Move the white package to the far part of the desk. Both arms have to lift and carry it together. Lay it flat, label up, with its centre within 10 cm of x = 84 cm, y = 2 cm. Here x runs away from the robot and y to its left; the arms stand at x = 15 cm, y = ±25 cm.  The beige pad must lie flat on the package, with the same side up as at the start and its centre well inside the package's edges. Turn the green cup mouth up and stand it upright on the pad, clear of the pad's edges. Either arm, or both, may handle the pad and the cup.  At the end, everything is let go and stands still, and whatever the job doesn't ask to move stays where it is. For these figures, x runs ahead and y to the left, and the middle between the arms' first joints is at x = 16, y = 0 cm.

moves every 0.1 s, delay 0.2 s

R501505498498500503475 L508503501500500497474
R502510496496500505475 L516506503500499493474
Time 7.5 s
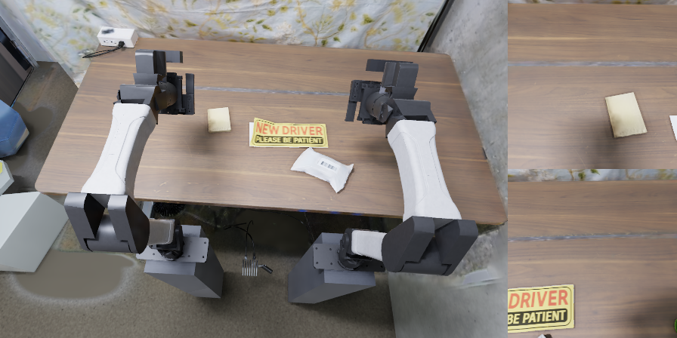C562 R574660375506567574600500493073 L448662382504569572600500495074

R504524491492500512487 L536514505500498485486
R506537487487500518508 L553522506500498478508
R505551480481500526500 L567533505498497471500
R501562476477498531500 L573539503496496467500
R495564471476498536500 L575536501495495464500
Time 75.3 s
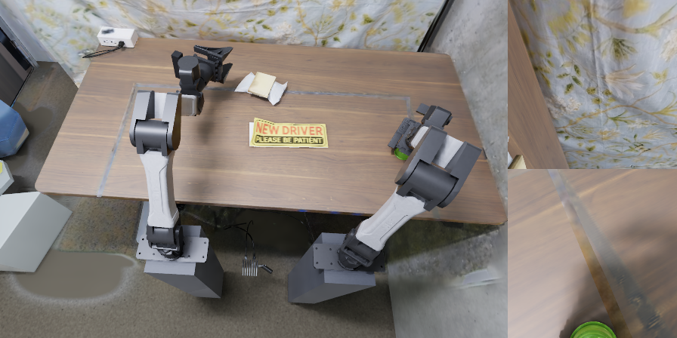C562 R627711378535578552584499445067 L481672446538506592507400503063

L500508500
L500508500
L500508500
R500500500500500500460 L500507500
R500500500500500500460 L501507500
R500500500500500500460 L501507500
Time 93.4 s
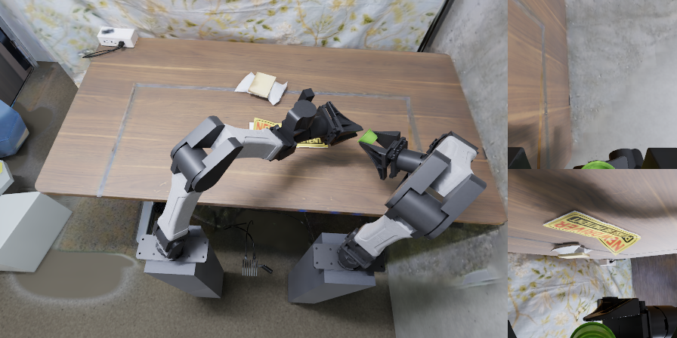C562 R577669362432547556435496425044 L575668368592512537516402492030

L500490501
L501497502
L501501502
L501501502
L500502501
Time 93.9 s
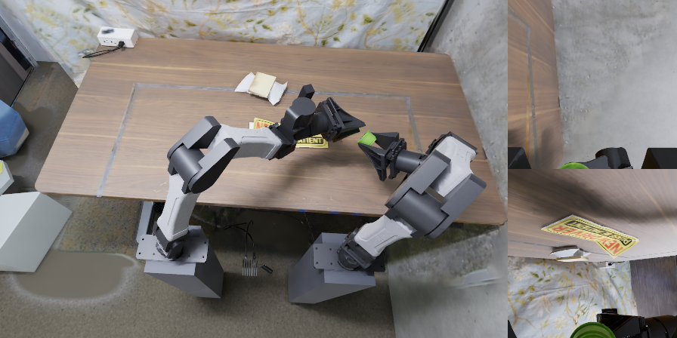C562 R577670362432548556435495424044 L575663368593507537512401489030

L500504501
L500504500
L500505500
L500504500
L500505500
L500504501
L499507501499500502540
L498510501498499504540
L497515501498498506530
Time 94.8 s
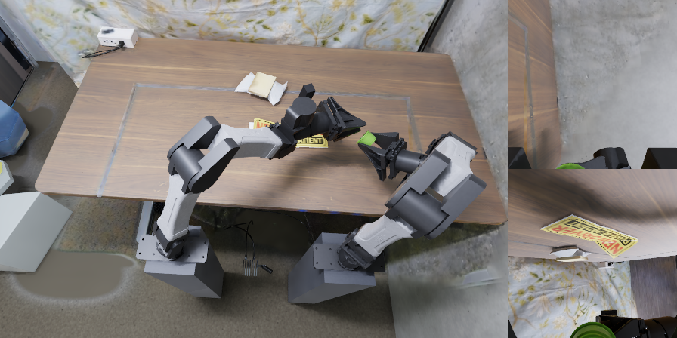C562 R576670362432548556435495424044 L575662368593507537512401489037

L496519501497497508508
L495518501498497508500
L495516501498498507500
L495512501499498506500
L496509501500498504500
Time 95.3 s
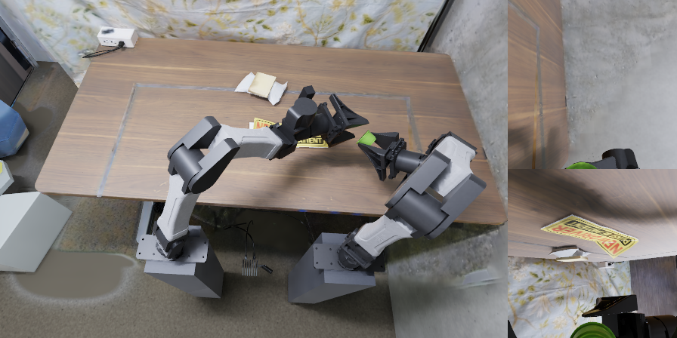C562 R576670362432548556435495424044 L575665368592512538517402492074

L496506501501498503500
L496504500
L496504500
L496504500
L496504499
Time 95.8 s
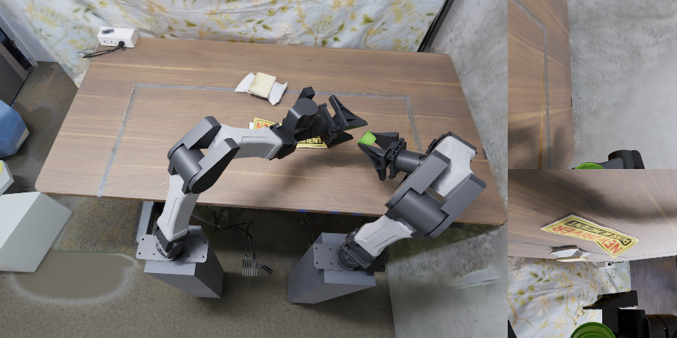C562 R576670362432548556435495424044 L574667368591515538519402492074

L497506499
L498508499
L499507499
L500505500
L500503500
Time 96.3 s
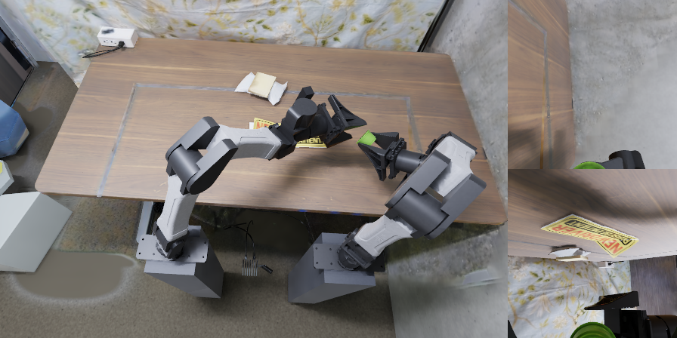C562 R576669362432547556435495424044 L574667368591515539520402491074

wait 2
L502502499
L503502498
L506503495
L509504494
L510504493
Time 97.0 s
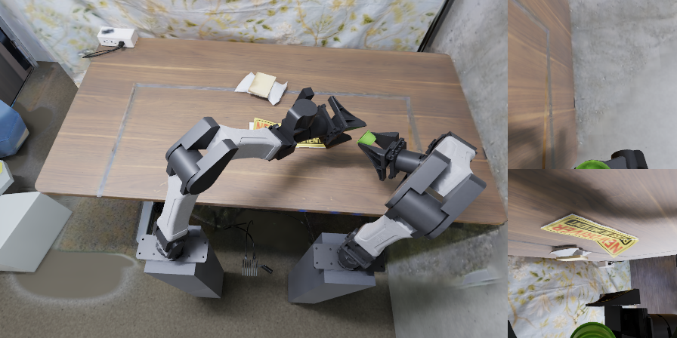C562 R576669362432547556435495424044 L574668368591516539521403492074

L511505495
L509505498
L507505501
L505505504
L504505505
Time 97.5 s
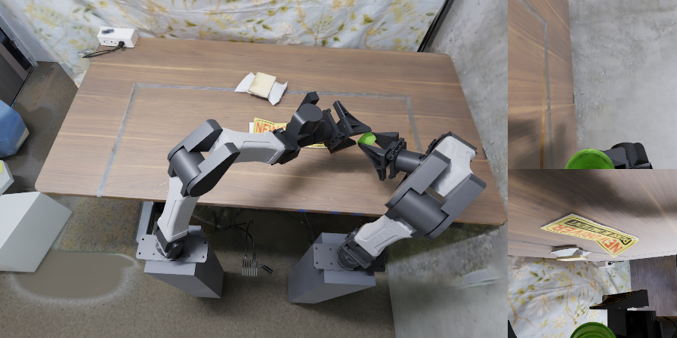C562 R576669362432547556435495424044 L576668364591516538521403491074

L504505505
L504505504
L504505504
L504505504
L504504504
L503500503
L502495502
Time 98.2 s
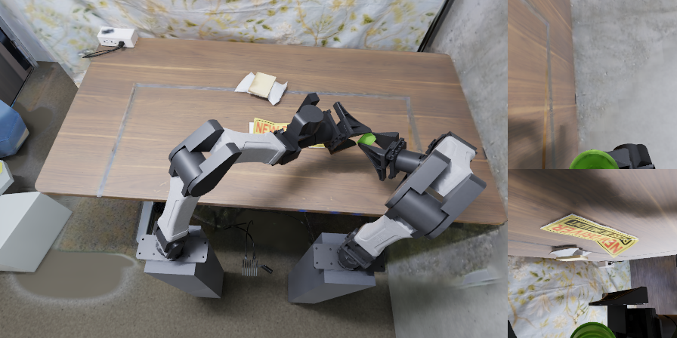C562 R576669362432547556435495424044 L577669364590517539522403492074

L502492501
L501493501
L500496501
L500498500
hold
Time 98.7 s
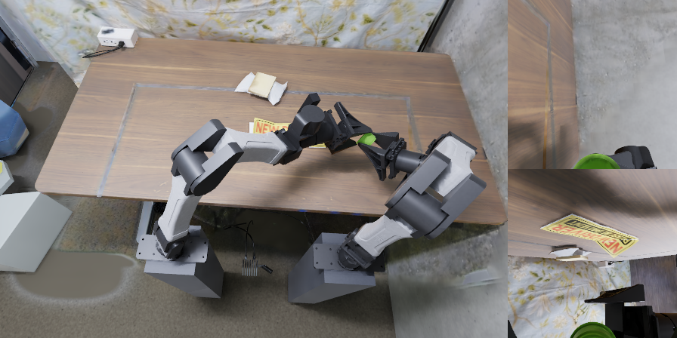C562 R576669362432547556435495424044 L578669365590517539522403491074

hold
hold
hold
hold
L500500500499500500460
L500500500499500500460
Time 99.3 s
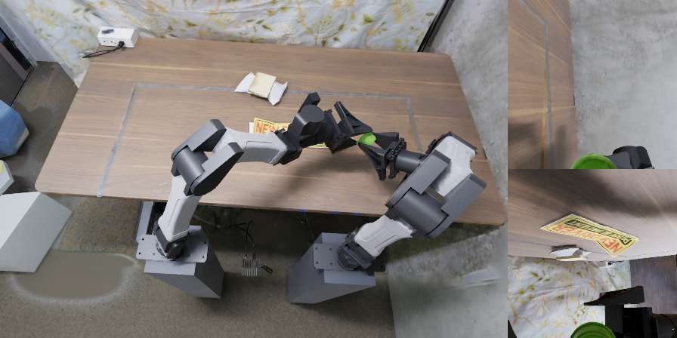C562 R576669362432547556435495424044 L578669365591516539521403491074

L500501500500501500460
L499503500499501501460
L499502500499501501460
L500502499499501501460
L500502498
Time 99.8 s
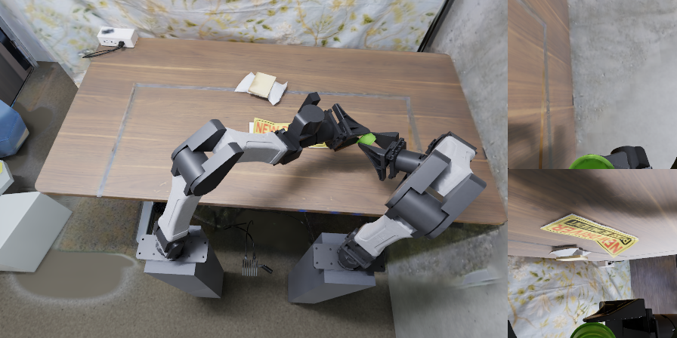C562 R576669362432547556435495424044 L578668365591515539520402491046

L500502498
L500502499
L500502499
L500502499
L500502499
L500502499
L500502499
L500502499
L500502499
L500502499
L500502499
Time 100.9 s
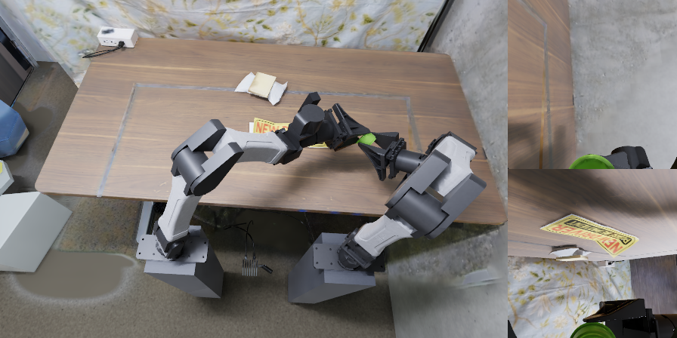C562 R576669362432547556435495424044 L578668365591516539521403492046

L500502499
R500500500500500500527 L500502500
R500499500500500500527
R500499500500500500526 L499502500
R500500500500500500506
L500498500
L500498500
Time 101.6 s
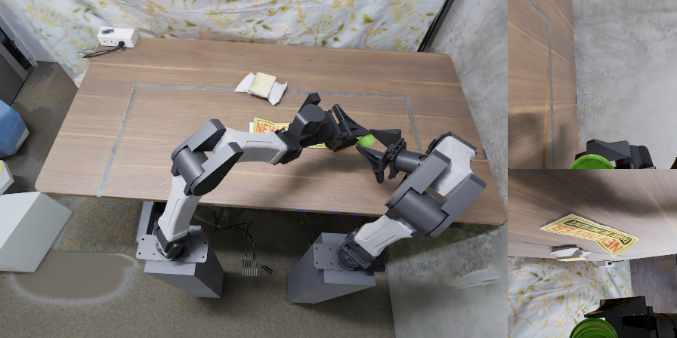C562 R576669362431547556435494424072 L578669364591518538522403493046

L500497501
L500498501
L500498501
L500498501
L500498501
L500498501
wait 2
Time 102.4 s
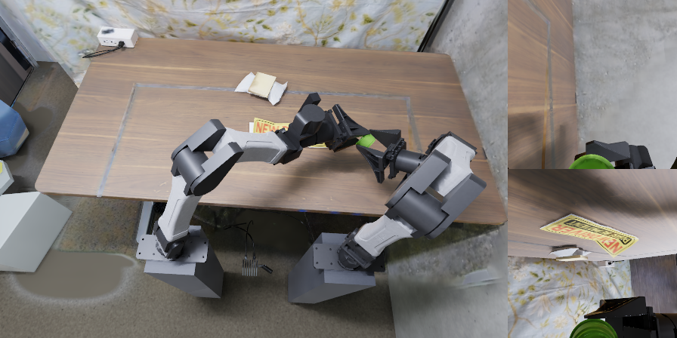C562 R576669362431547556435494424070 L578669364591517538522403493046

hold
hold
L500502500
L500502500
L499502500
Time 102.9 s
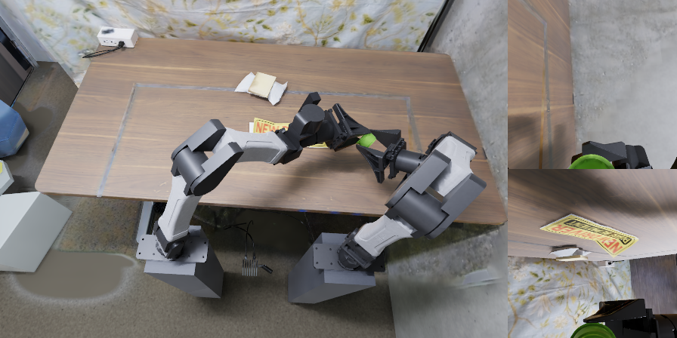C562 R576669362431547556435495424070 L578668364591516539521402492046

L499502500
L500502499
L500502499
R502498498 L494501504
R504497497 L489499509
R509494494 L477496518
R513490491 L466493526501500501490
R517489489 L455494536506499507490
R515490488 L450492540512498511490
R510494489 L446494542520498519490
R506496490 L445495542526498524490
